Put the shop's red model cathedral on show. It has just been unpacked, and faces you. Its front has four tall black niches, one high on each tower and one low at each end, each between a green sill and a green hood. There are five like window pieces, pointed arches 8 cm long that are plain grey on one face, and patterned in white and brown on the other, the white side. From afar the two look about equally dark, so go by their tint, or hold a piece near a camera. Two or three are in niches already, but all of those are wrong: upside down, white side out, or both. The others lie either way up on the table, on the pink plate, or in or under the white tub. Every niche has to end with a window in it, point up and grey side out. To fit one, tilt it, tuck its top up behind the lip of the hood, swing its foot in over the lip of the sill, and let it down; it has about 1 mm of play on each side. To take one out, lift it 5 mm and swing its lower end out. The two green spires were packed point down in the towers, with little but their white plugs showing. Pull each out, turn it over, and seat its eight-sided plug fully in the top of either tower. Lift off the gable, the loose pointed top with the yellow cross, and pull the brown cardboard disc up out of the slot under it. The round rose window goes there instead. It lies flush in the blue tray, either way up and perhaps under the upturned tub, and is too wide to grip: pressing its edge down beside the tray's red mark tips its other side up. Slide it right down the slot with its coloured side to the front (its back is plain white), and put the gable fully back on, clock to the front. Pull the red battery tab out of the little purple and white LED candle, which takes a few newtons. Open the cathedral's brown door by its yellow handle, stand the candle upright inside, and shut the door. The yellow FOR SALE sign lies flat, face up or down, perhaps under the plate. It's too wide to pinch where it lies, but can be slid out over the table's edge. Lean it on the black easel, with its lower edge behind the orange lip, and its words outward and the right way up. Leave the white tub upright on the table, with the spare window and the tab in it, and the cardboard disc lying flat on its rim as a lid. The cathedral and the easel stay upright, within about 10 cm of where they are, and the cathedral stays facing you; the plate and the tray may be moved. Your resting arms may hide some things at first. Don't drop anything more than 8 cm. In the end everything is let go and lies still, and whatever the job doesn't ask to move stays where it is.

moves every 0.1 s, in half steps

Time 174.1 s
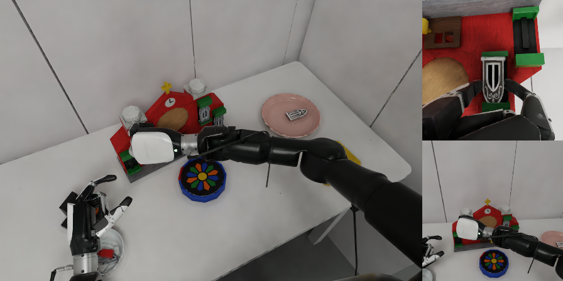C554 R458662372460550577411498455029e565639341 L451650327578481559438466571048e478683233

R503508496498498498490
R502500502500500500490
R501492510500502502490
R501494508500502502528
R499494506500500502528
R499496504507498505517e503492507
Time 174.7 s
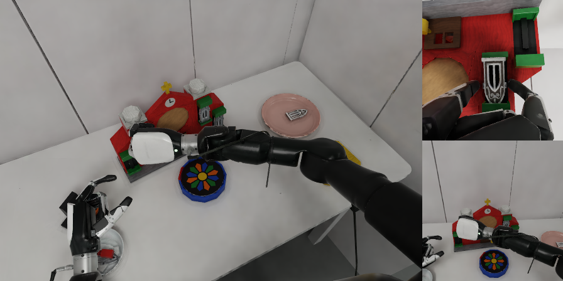C554 R458662372460550577411498455042e565639341 L451650327578481559438466571048e478683233

R499498504515496508506e505496505
R498498502519494511500
R497496506519494511500
R499498508519496511500
R499496508519496511500
